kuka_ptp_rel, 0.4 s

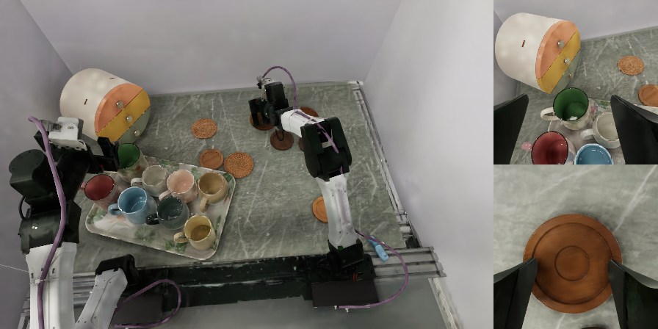R joints 16 137 99 0 -1 -1, 588 -141 29, 76 22 -62, 28 -96 0, 78. L joints 8 41 53 -21 13 11, 282 315 342, 99 -8 -14, -10 -98 -14, 92. Camera -140 -40 909, 50 -2 -87, -7 -100 -2

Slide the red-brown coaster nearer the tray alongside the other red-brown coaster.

R: PTP_REL {A1 -0.01, A2 -3.88, A3 0.14, A4 -2.11, A5 -0.11, A6 -0.01}
R: GRIP(77.7)
